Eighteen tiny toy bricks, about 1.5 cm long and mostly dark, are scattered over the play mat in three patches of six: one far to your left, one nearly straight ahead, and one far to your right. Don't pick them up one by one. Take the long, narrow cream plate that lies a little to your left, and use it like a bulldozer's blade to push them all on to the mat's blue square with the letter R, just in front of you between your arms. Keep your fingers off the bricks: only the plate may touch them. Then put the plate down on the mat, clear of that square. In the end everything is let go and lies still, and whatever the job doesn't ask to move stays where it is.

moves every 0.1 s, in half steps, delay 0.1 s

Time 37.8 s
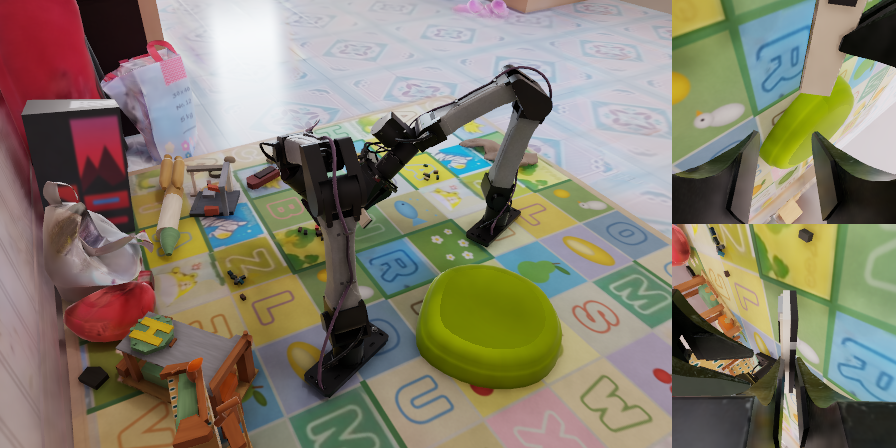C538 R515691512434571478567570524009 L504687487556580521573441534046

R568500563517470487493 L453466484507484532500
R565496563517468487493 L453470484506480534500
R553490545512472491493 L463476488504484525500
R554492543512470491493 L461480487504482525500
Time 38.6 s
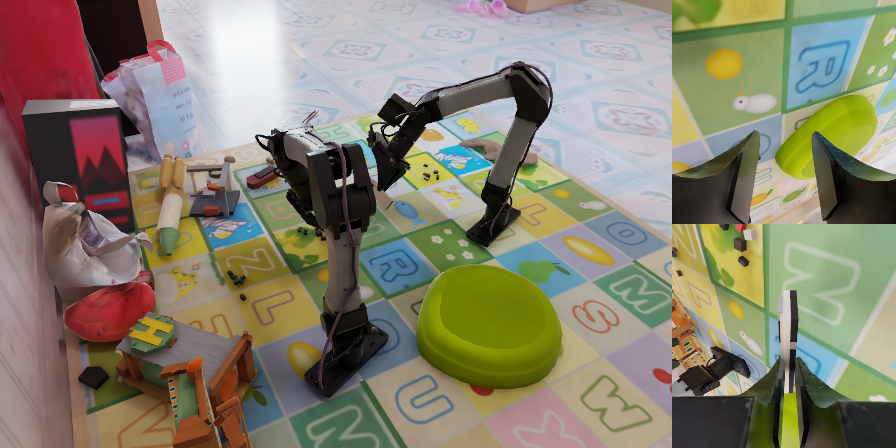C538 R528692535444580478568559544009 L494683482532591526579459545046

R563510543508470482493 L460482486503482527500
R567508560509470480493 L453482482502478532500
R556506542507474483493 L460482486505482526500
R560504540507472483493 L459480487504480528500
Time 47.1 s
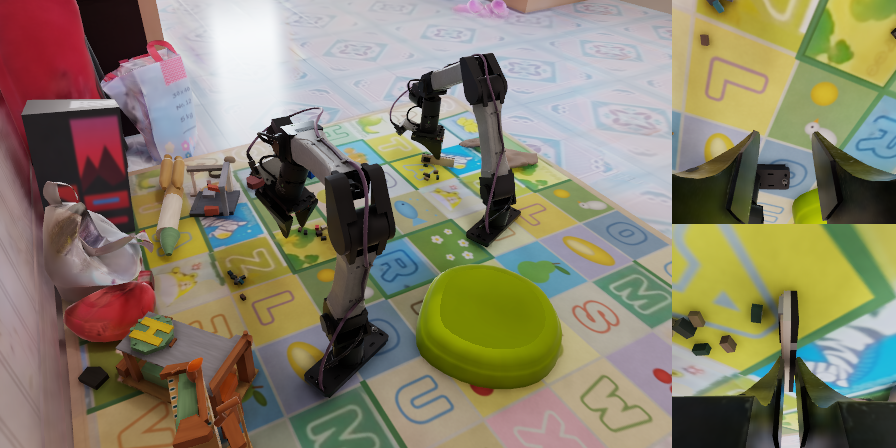C538 R582714612501600497532502595009 L472678471475594523567500574046

R483512453
R477514452
R474518453
R473516452501502505492
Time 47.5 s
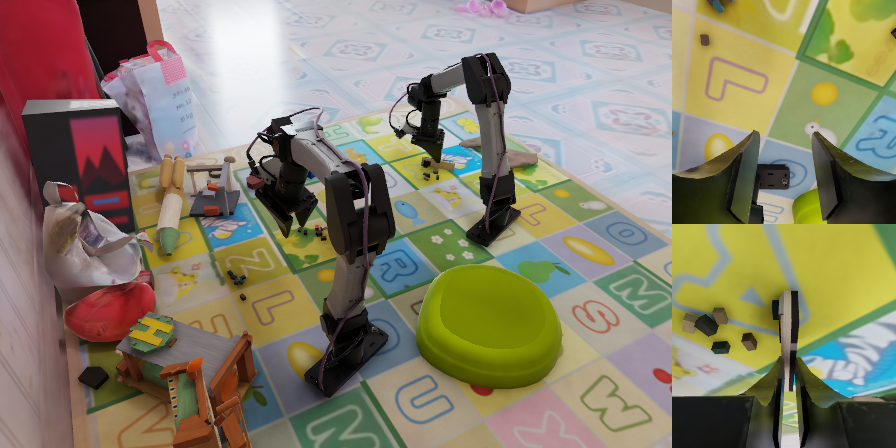C538 R580714605502600499531500595009 L472678471475594523567500574046

R473514447500502507492
R470514443498502508492
R469518442497502510492
R469520442497502510492
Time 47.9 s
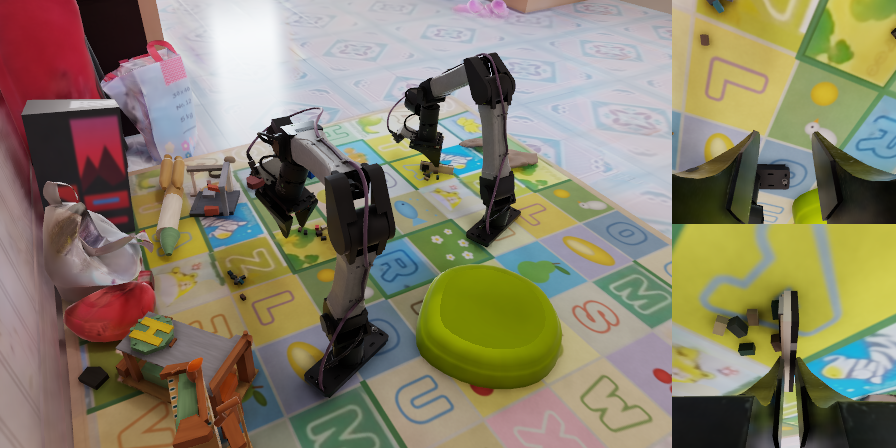C538 R578714599502600502530498595009 L472678471475594523567500574046

R466524439495502509492
R465522433493504508492
R464522426492504509492
R464522414489506510492
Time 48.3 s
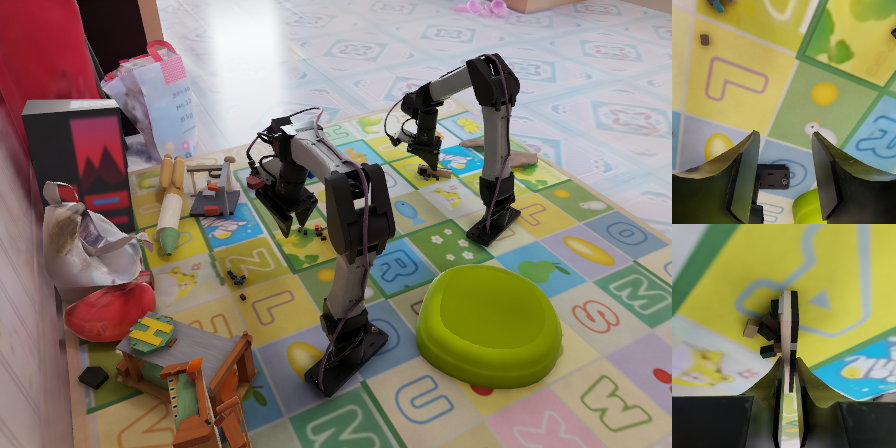C538 R575714592502600505530495595009 L472678471475594523567500574046

R462524406488506509492
R463528404486508508492
R463530404487508506492
R463530400486510508492
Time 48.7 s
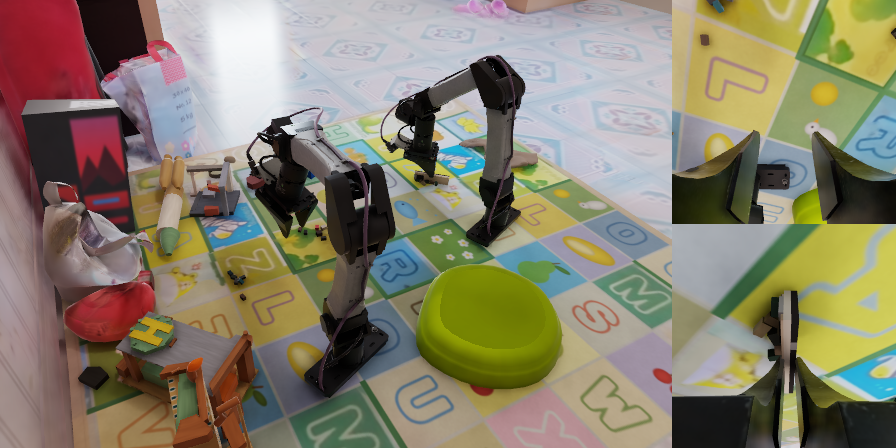C538 R571714583501600507531493595009 L472678471475594523567500574046

R464526395483508509492
R466522392482510508492
R466526392480510507492
R467524393480510507492
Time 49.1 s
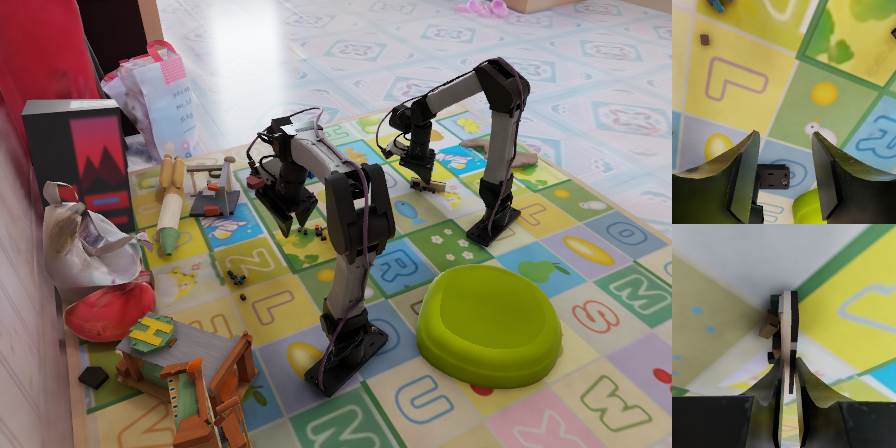C538 R566714572501600509531491595009 L472678471475594523567500574046

R467522393480510507492
R468522391480510507492
R469520390480510507492
R471516391481510505492
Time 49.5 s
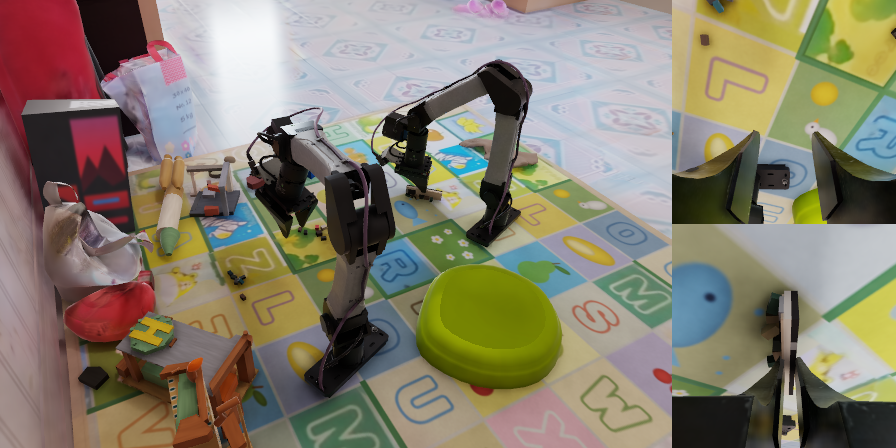C538 R562714561500600509532492594009 L472678471475594523567500574046

R474518394481508505492
R474516397482510503492
R475512400482510503492
R473508399482510503492
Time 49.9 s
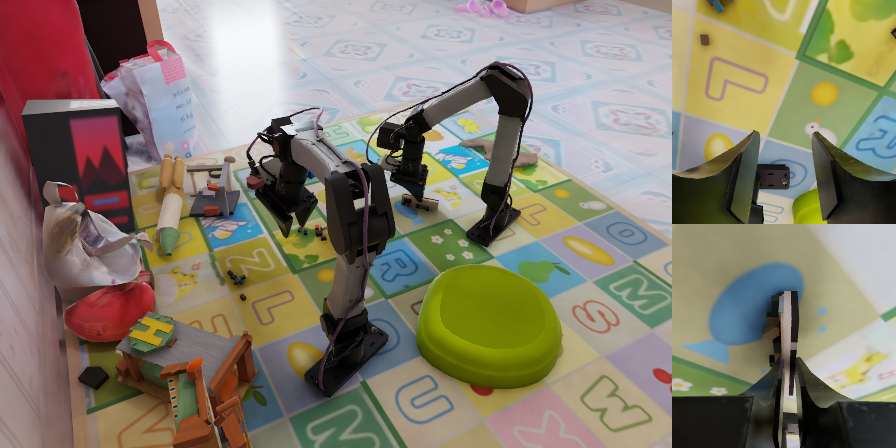C538 R557714549499600507532493594009 L472678471475594523567500574046

R474512402483510502492
R475516407486510501492
R476518414489510498492
R475516416491508499492
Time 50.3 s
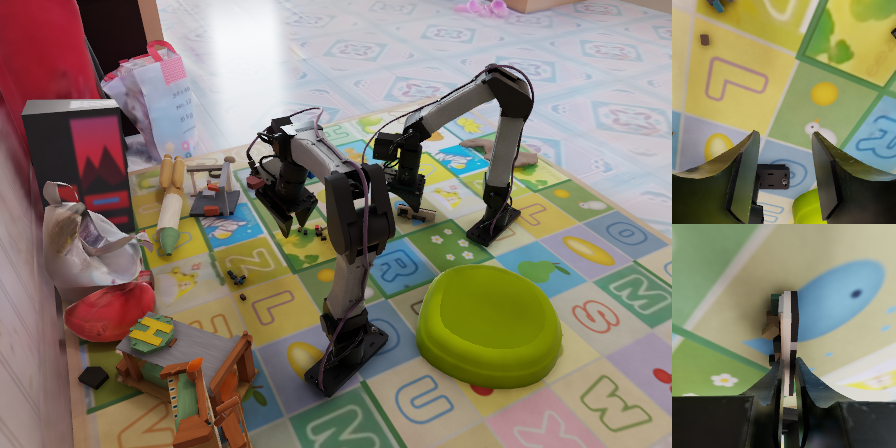C538 R554714536497600505533497594009 L472678471475594523567500574046

R470518416491508499492
R466522411488508500492
R463516409488510500492
R462514406486510501492
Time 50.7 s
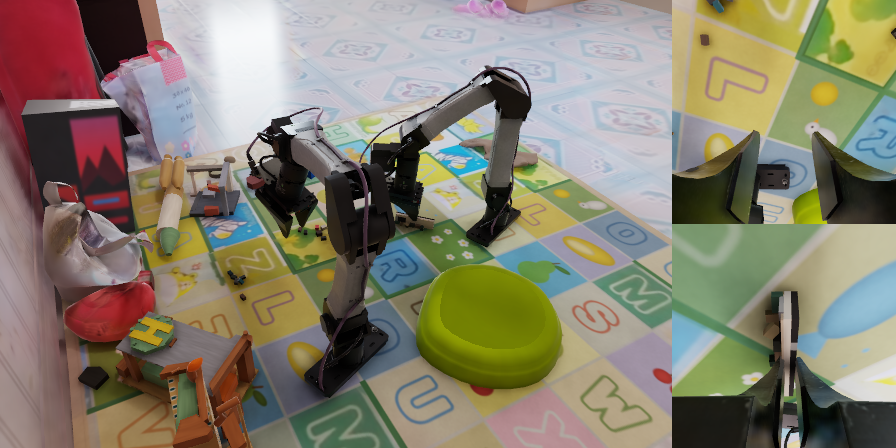C538 R551714527499600507533494594009 L472678471475594523567500574046

R460512402485508503492
R458510406486508504492
R458504406486508504492
R452502391486508504492
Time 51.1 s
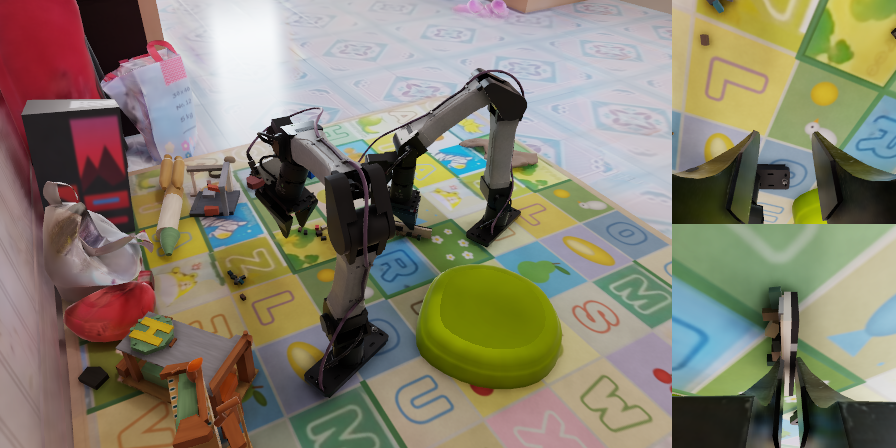C538 R548715519499600506535495593009 L472678471475594523567500574046

R445504380489506503492
R458502401490508501493
R467506425493510500492
R472508433494508499492
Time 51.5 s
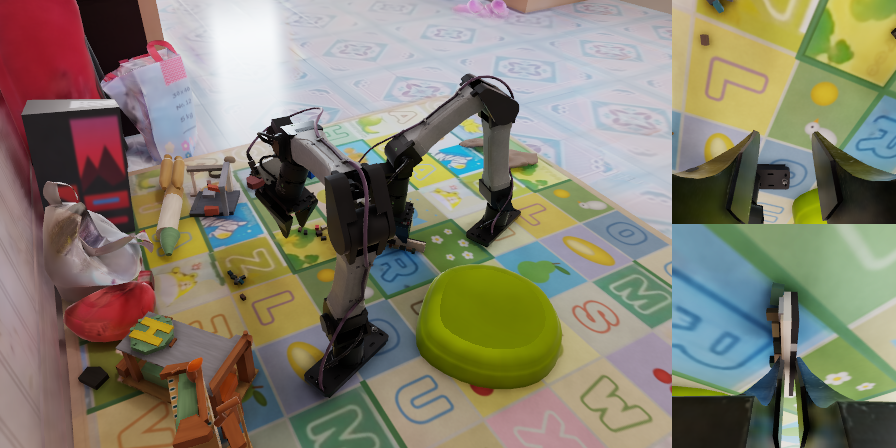C538 R540714503497600503535498594009 L472678471475594523567500574046

R480512435495506497493
R480516440495504497492
R480514442495504497492
R480512440495504497492
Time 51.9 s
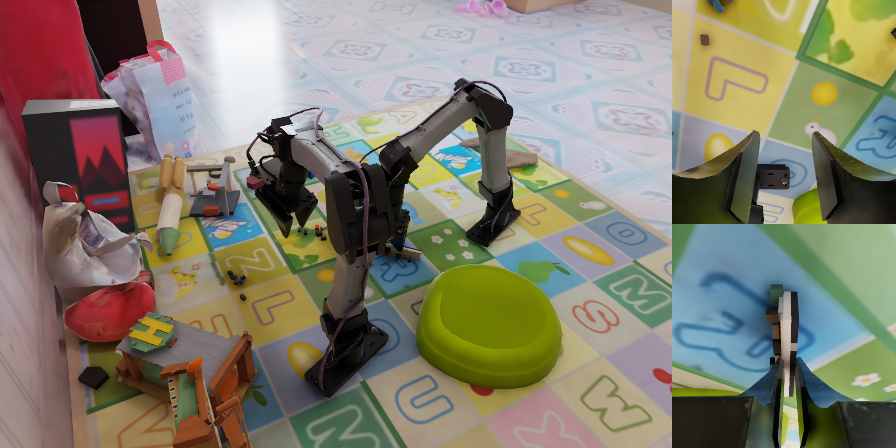C538 R537715495497600503536498593009 L472678471475594523567500574046

R481506445495502497492
R485510450495502497492
R492514465495502497492
R497516477495502497492
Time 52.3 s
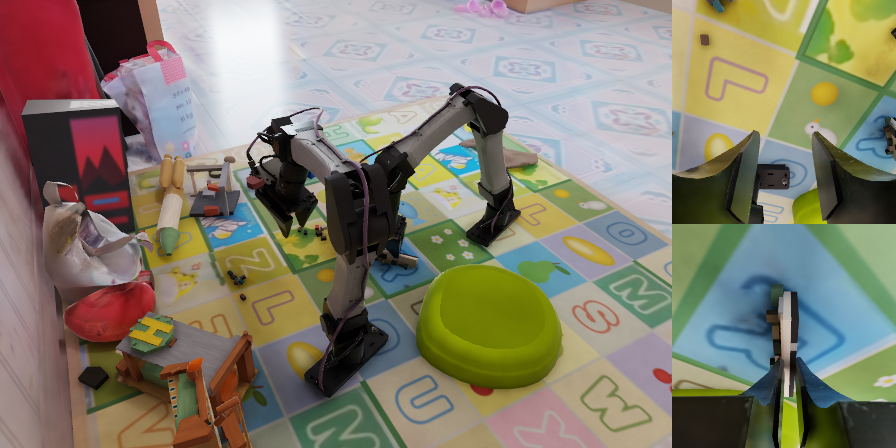C538 R535715489496600503537499593009 L472678471475594523567500574046

R502520492495502497492
R504522500495502497492
R510526519495508497492
R518526536495514497492
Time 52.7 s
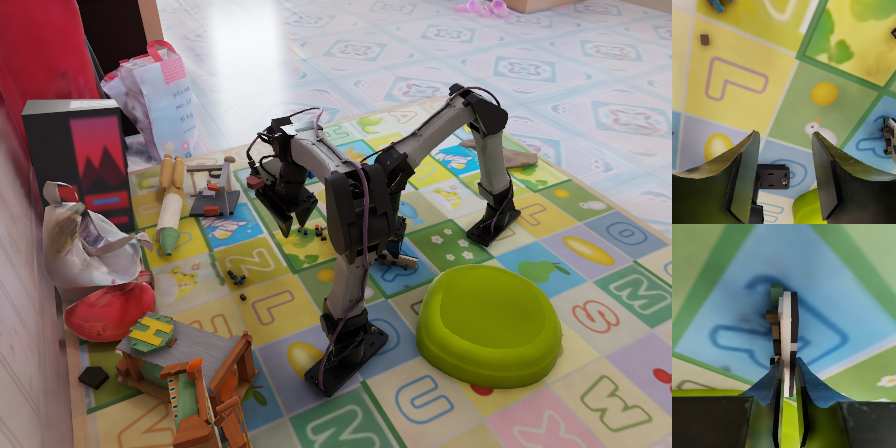C538 R535715489496600502537500593009 L472678471475594523567500574046

R524524554496526495492
R530522564500534493492
R529518558504530493492
R530516552507528492492
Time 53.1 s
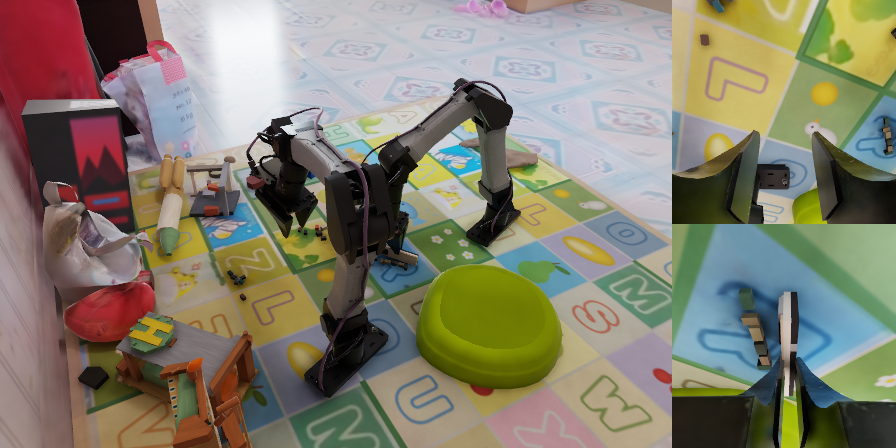C538 R536715495496600497549504587009 L472678471475594523567500574046

R527516553507530495492
R530518557506532494492
R522522545507524495492
R518524533507518495493
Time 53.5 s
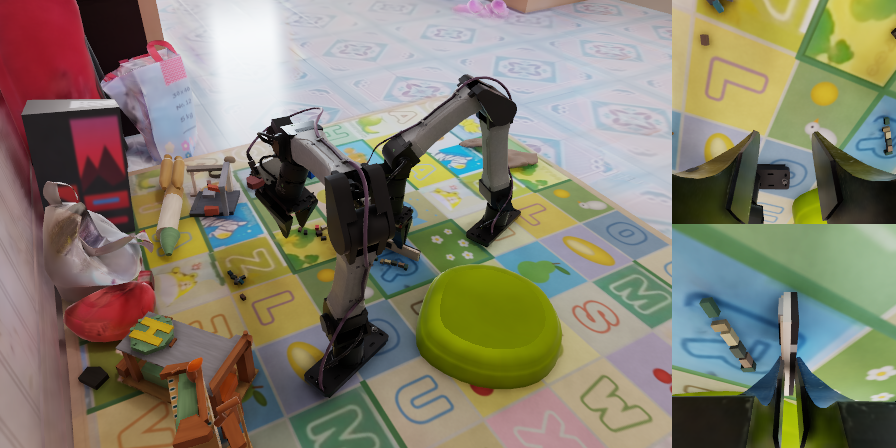C538 R539715500497600497560504580009 L472678471475594523567500574046

R515522530507514495492
R516522532507514495492
R518522536507514495492
R520520537509514496493
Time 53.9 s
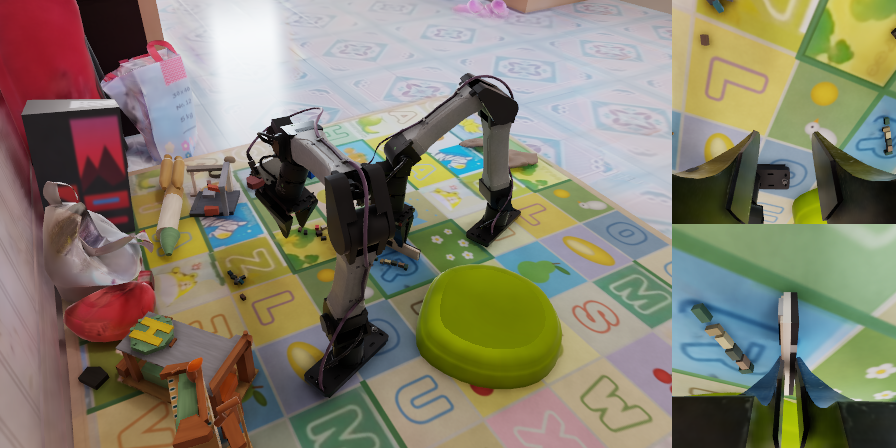C538 R540715502496600496564505577009 L472678471475594523567500574046

R518520533509510496492
R514524527510506494492
R514522524510504494492
R512522523510504494492
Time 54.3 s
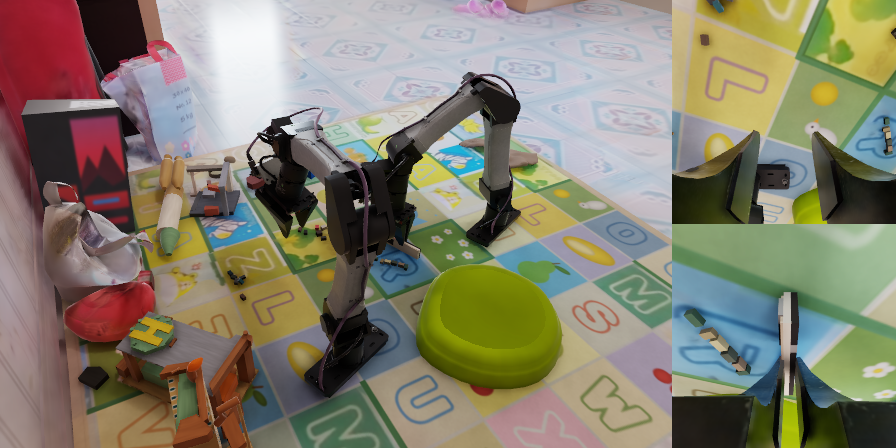C538 R540715503496600496566505574009 L472678471475594523567500574046

R500500500500500500492
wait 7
R500500500500500500532
R500500500500500500532
R500500500500500500525
hold
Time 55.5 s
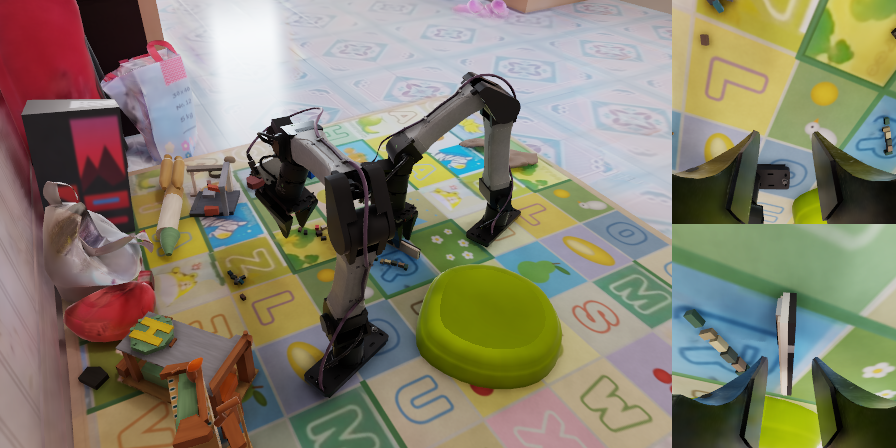C538 R540715503496600497567505574039 L472678471475594523567500574046

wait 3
R500488500
R500476500
R501450505
R498422511500500504500
R500410532503500511508 L510504506
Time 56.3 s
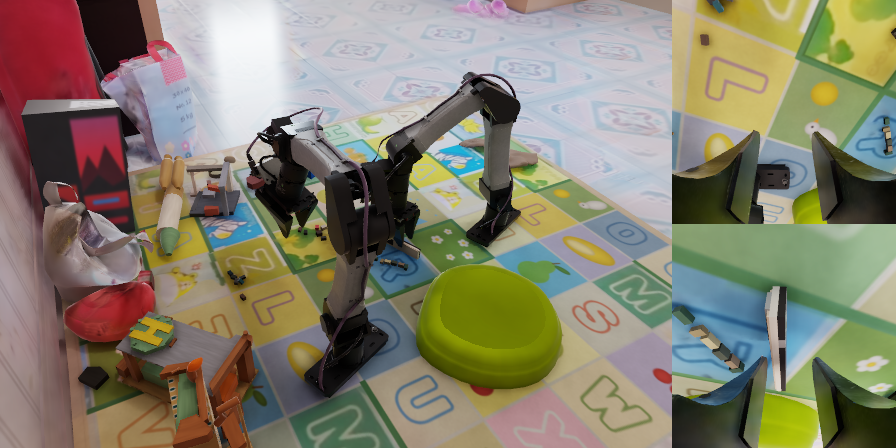C538 R542712504499600497567503574040 L472678471475594523567500574046

R506412552506498513508 L521508512
R515434557507496508505 L525510512
R519446567509494508508 L543518521497498498500
R519452571511492509508 L556524528497496498500
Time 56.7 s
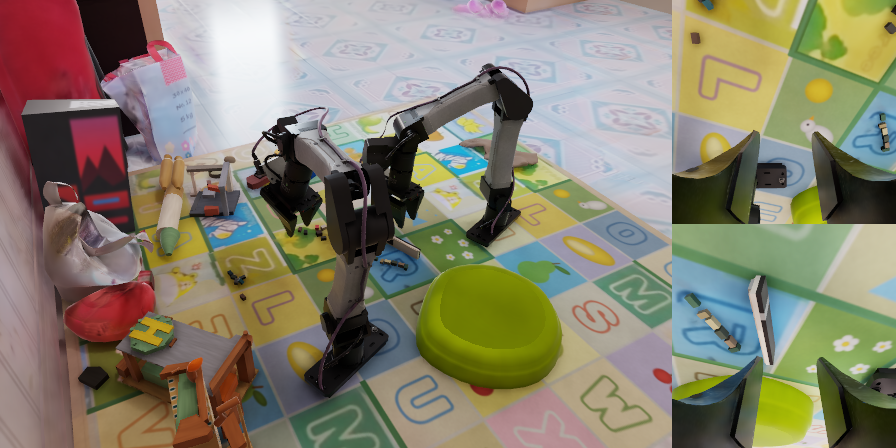C538 R543702512494600500570504572050 L476679473477594523569499572046

R521452579512492512505 L568528535496494500500
R518464557509490508500 L542522522497490501500
R522470554510490506508 L540520523498488503500
R524474558511490504508 L547522527500486504500
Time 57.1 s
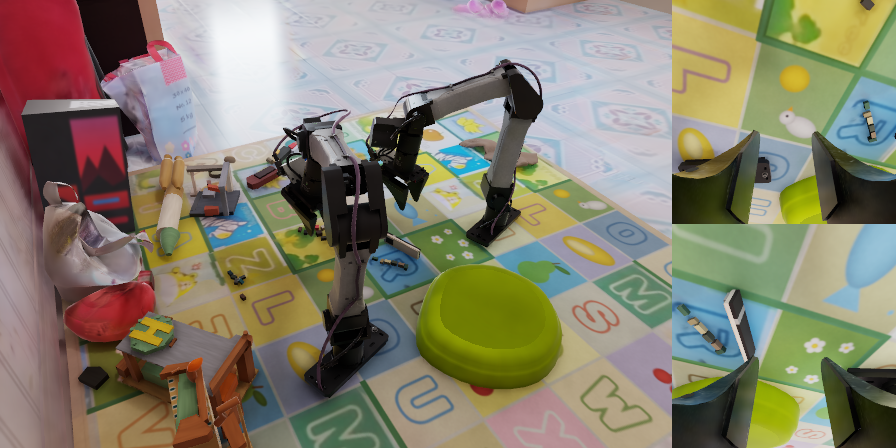C538 R545696523490599504570504571058 L486682478480596521570499571046

R528468572512490507505 L562528536500490504500
R523470560509490508500 L548522533501490503500
R521470559509488508508 L544520535502488504500
R523470560510488506508 L548518542504488505500
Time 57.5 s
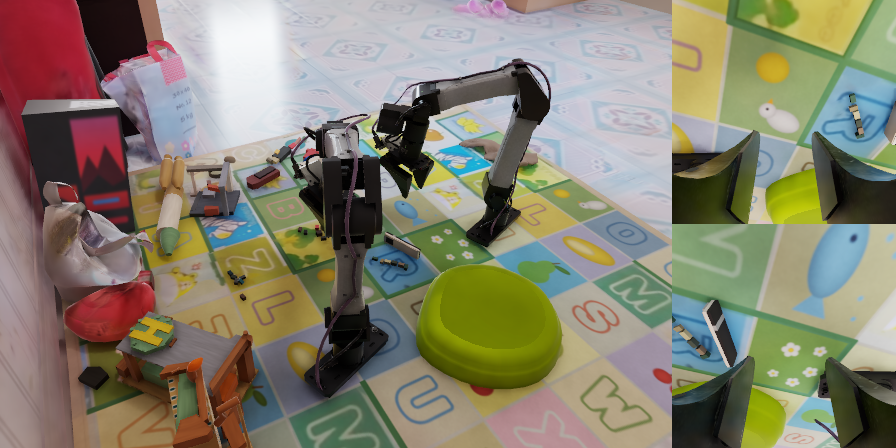C538 R549692533486599508570504571065 L497687481481597517570501572046

R527468573512490507505 L562520552505490503500
R520470558510490506500 L548510549508490502500
R517468558511488509508 L547506555511488504500
R515464562513488510508 L552504558511488504500
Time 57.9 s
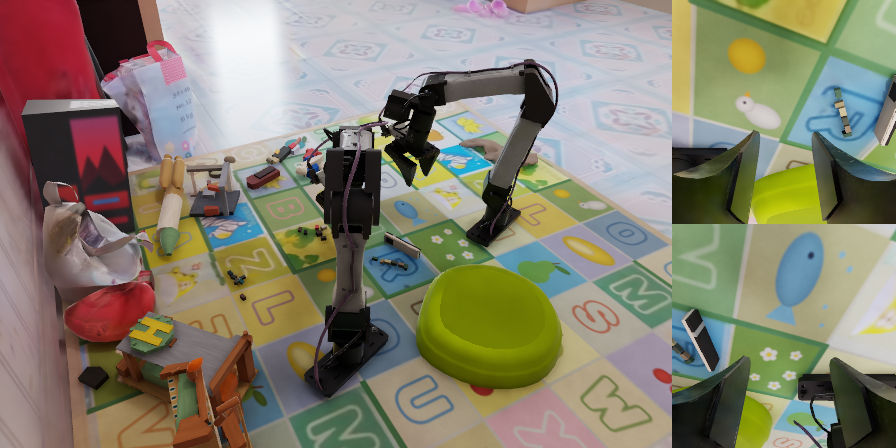C538 R553689542485598512571502571073 L506691484481597514569503572046

R515458574514490513505 L568510563510492503500
R508460558512488512500 L551508551510492503500
R503456558513486514507 L550508550510490503500
R501454561513486514507 L555508553511490502500
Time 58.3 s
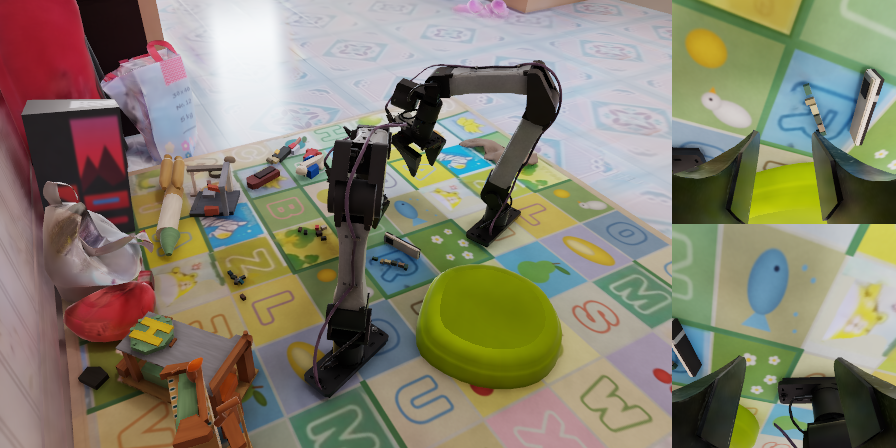C538 R557687552484597516571500570080 L517694490482597514569503573046

R504450572513490517505 L569512561509492501500
R497454554512488516500 L555512548508492502500
R492460537510486515500 L555512548508492502500
R487464527508486514500 L553512547508492502500
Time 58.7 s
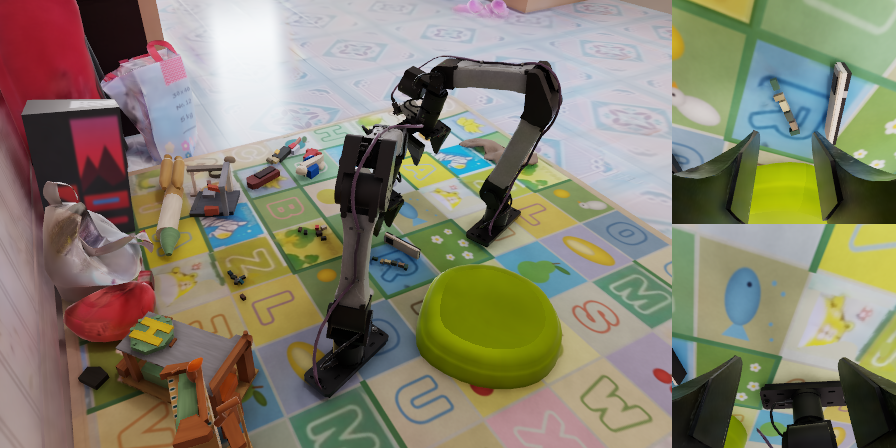C538 R561683562483596520572498570084 L527698496482597514568502573046

R486466524507486516500 L557512549506494501500
R485466521507490516500 L550514541505494503500
R480470514505488515500 L537516531505494503500
R477470507505490515500 L527516525503494502500
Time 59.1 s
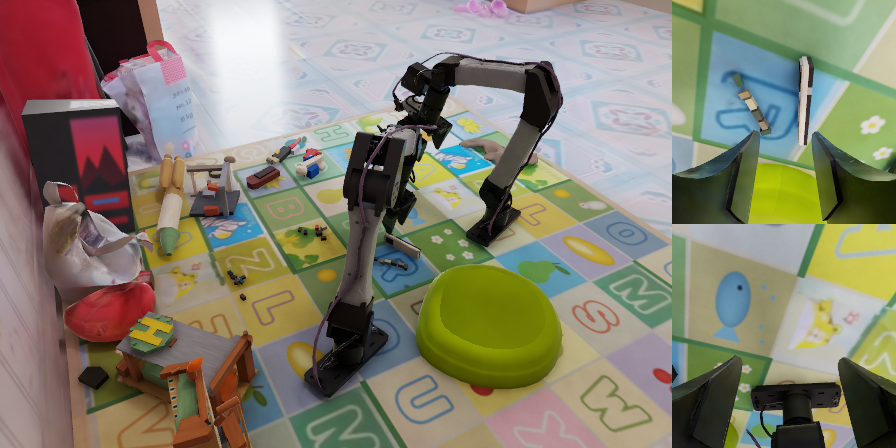C538 R562682565483596522571497571084 L536701501483598514568501574046

R476472505504490516500 L520516521505494503500
R476474505503492515500 L518514524505494503500
R477474503504492514500 L518510524506496501500
R477474503504492514500 L517508526508496502500
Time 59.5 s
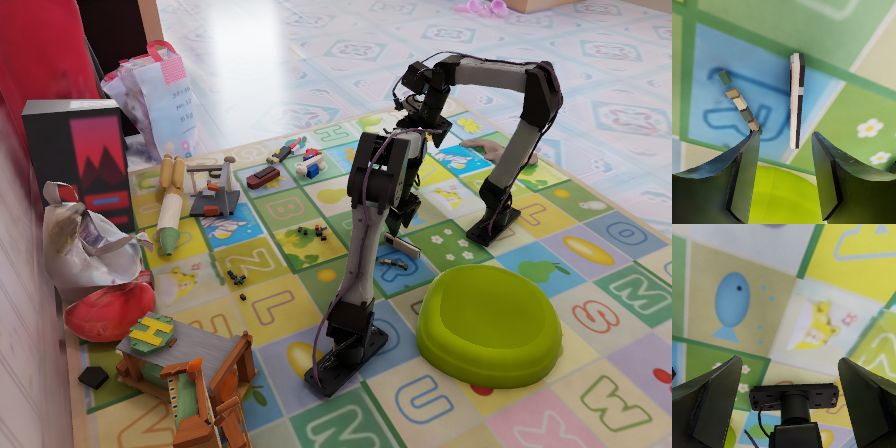C538 R562681565481596522570498571084 L538704502482598512567503575046

R480478502504492514500 L514510524508498502500
R486486501503494511500 L511512520509498501500
R490494501501496505500 L509514521508498502500
R492498502 L506512517506498501500
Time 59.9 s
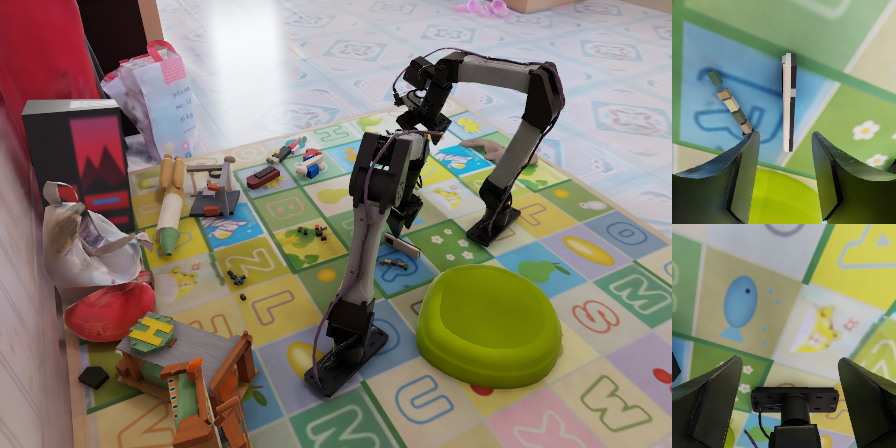C538 R560679565476595522568500574084 L539705503483598514566501575046

R493500505 L504512514
R495500504 L503510511
R495502504 L502508508
R495502504 L502508508
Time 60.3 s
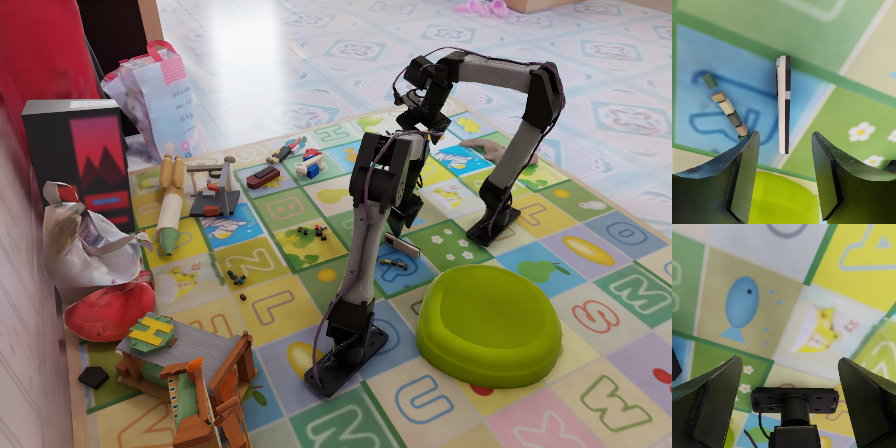C538 R560679565476595522567500574084 L539705504483598514566501575046

R496502502 L502508508
R498502503 L502508508
L499504506
L498502503
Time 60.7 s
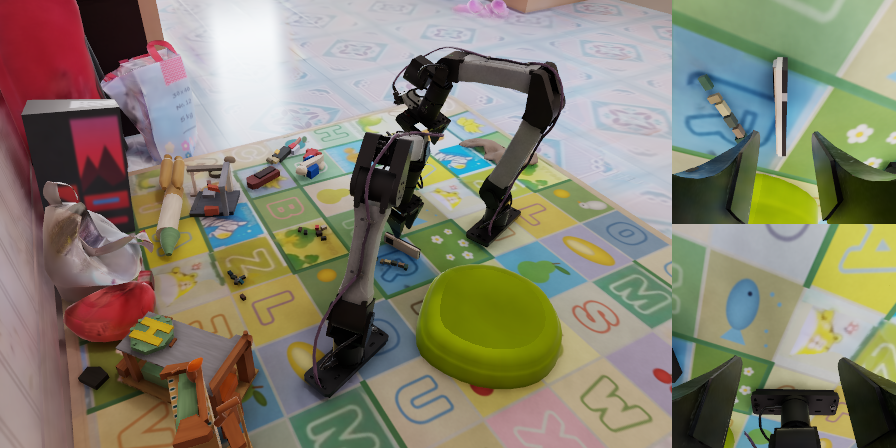C538 R559678565475594522567500574084 L540707504483597514566501575046

L498498503
hold
hold
hold
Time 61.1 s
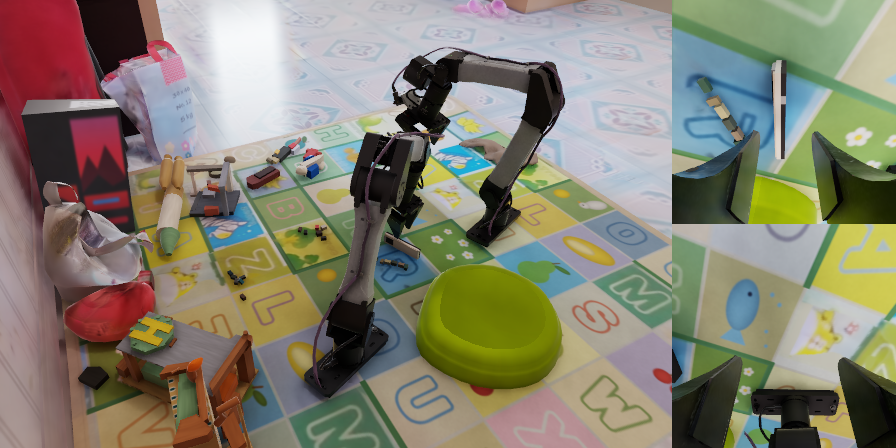C538 R559679565475594522567500574084 L540707505482597515566501575046

hold
L499504497
L501508494
L501516491
L501522487500502500500
L499522486
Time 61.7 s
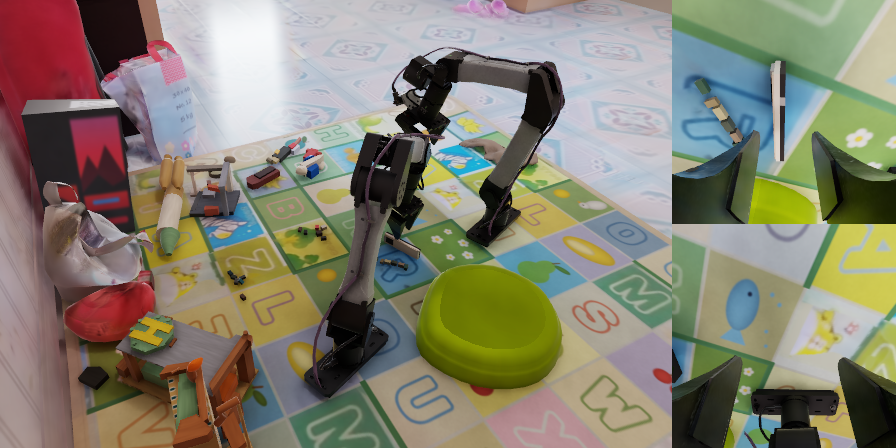C538 R559679565475594522567500574084 L540709504482597515566501575046

L500512493
L499508497503502499489
L500508500503502499489
L499510495503502499493
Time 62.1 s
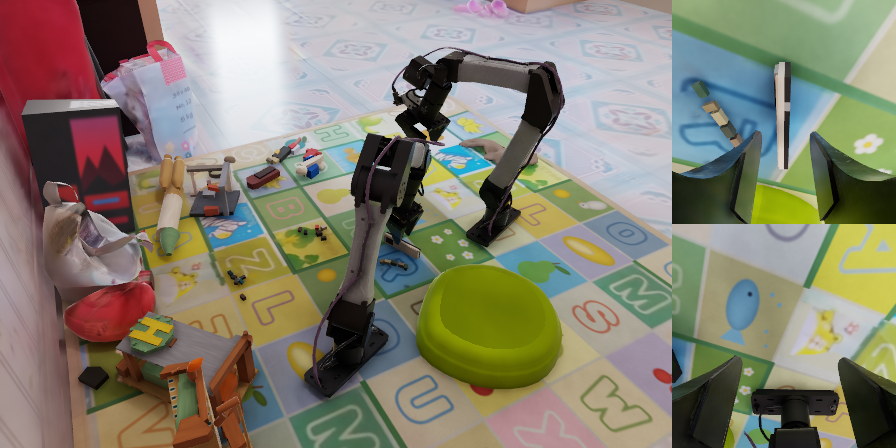C538 R559679565475594522567500574084 L540711503482597515566501575036

L499510495
L499508495
hold
hold
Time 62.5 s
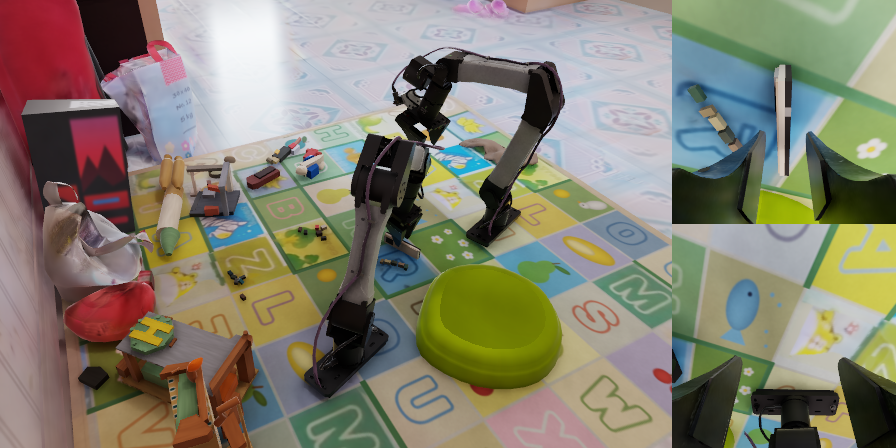C538 R559679565475594522567500574084 L540713503482597516566500575036

L499498495
L497498494
L499498495
L499494497
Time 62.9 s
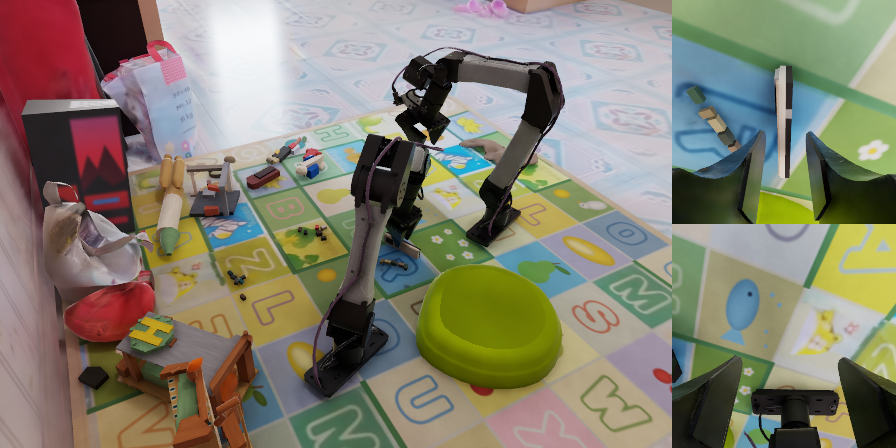C538 R559679565475594522567500574084 L540714502481597515566501575036

L500492500
L501492503
L501490503
L501490503
L501492503
L501492503
L500494500
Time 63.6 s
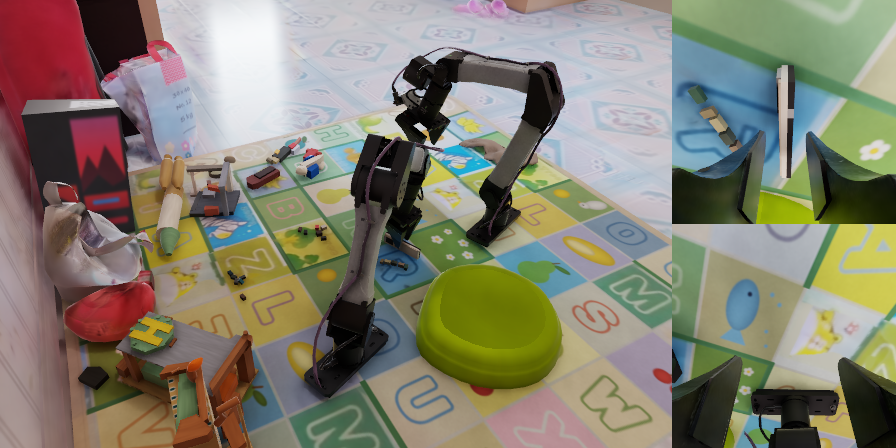C538 R559679565475594522567500574084 L540713503482597516566500575036

hold
hold
hold
hold
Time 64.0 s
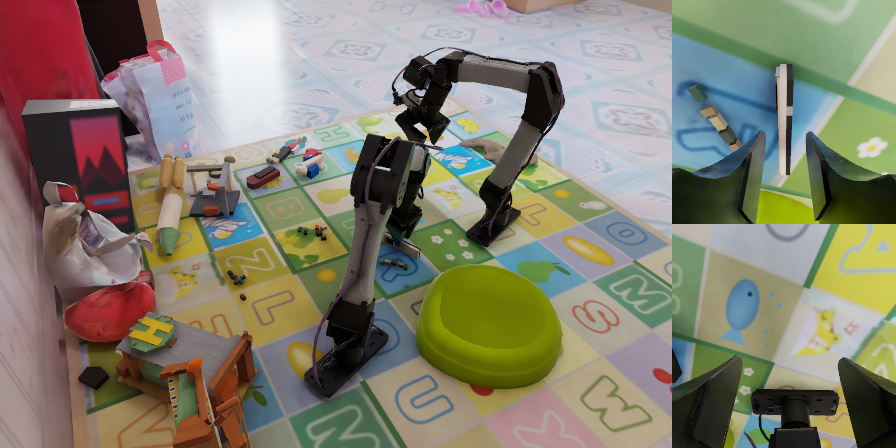C538 R559679565475594522567500574084 L540713503482597516567500575036

hold
L500502500497500501465
L500502500497500501465
L500502500497500501482
L500500500497500501492
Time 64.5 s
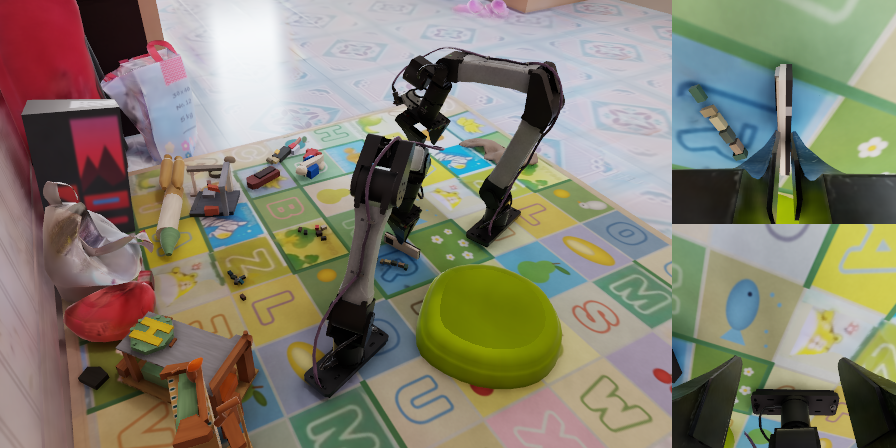C538 R559679565475594522567500574084 L540713503482597516567500574009

L500500500497500501492
L500500500498500499492
L500492500
L498484499
L491462504498504499492
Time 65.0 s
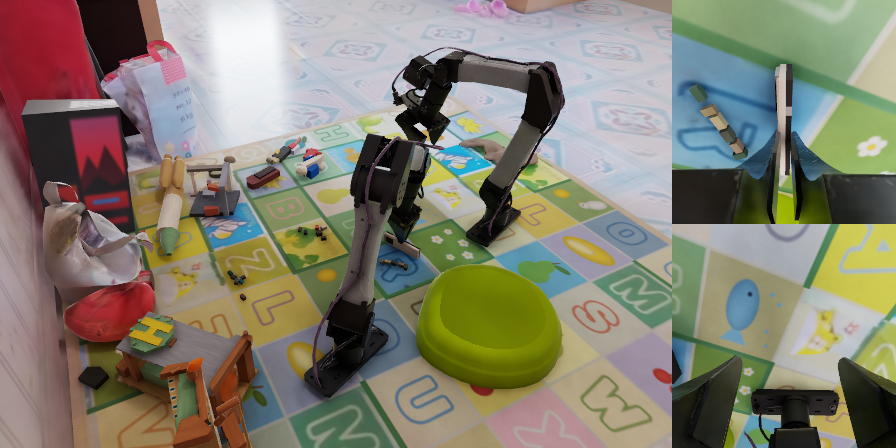C538 R559679565475594522567500574084 L540712503482597516567500574009

L481444505498508499492
L458434513500522500492
L433432519498532499492
L417438523498540499492
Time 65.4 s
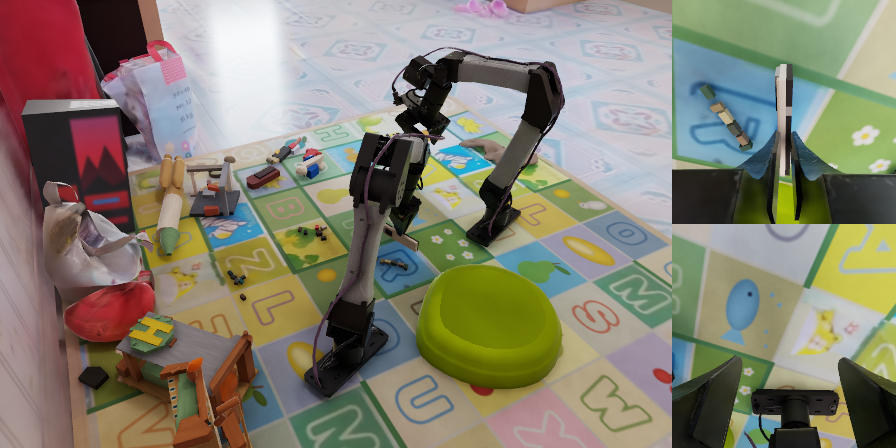C538 R559679565475594522567500574084 L536705505482597517573501569009

L416446525499548497492
L441462514498542496492
L444474516498546496492
L440480523500550496492
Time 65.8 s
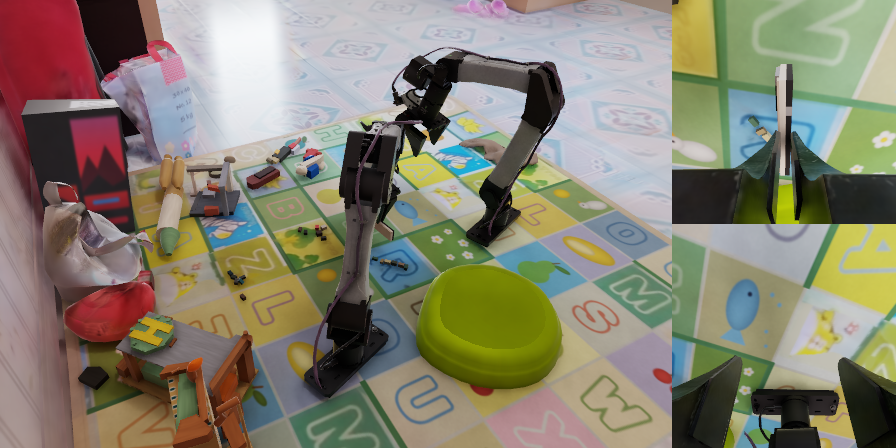C538 R559679565475594522567500574084 L523700509484597519584503554009

L453484521501540494492
L444488528502542492492
L444490537505546491492
L458494536507540492492
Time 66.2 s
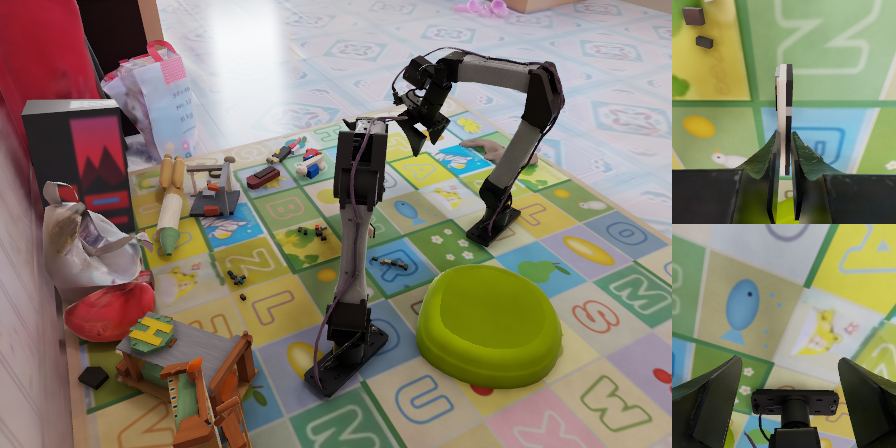C538 R559679565475594522567500574084 L513698511489597520593504536009

L446502538504542493492
L442510540504546493492
L456512539504538493492
L447518539501540494492
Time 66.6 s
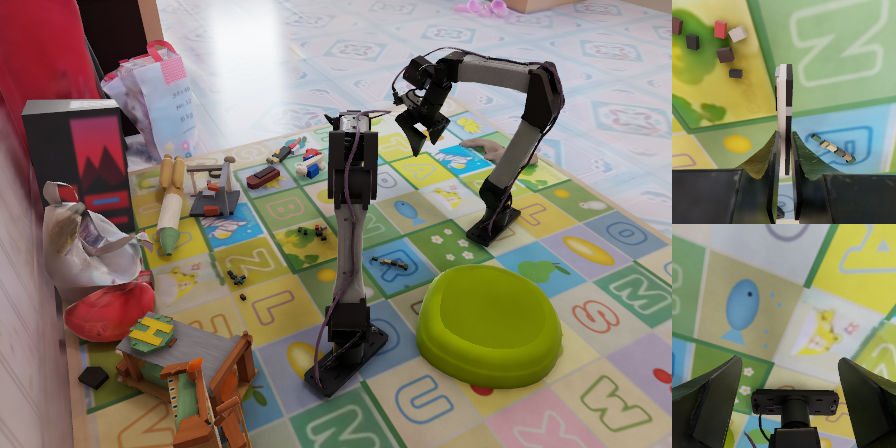C538 R559679565475594522567500574084 L502696514492597522598504519009

L443522543501546494492
L456520539501540494492
L445522535500542493492
L440520535500546493492
